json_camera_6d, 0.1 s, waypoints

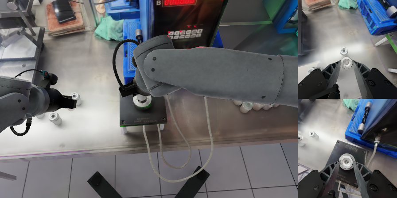R -23 -30 646, -16 12 98, 91 -37 20, 30. L -267 9 700, 10 1 99, 98 17 -10, 30. Camera 715, 0 -49 -87
{"right": {"position": [-0.023, -0.030, 0.646], "rotation": [-0.386, -0.921, 0.049, 0.908, -0.370, 0.196], "gripper": 0.030}, "left": {"position": [-0.267, 0.009, 0.700], "rotation": [0.166, -0.986, -0.009, 0.981, 0.167, -0.102], "gripper": 0.030}}

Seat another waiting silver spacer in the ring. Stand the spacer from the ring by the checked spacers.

{"right": {"position": [-0.022, -0.029, 0.648], "rotation": [-0.372, -0.927, 0.049, 0.915, -0.357, 0.190], "gripper": 0.012}, "left": {"position": [-0.268, 0.010, 0.700], "rotation": [0.168, -0.986, -0.012, 0.981, 0.168, -0.098], "gripper": 0.012}}
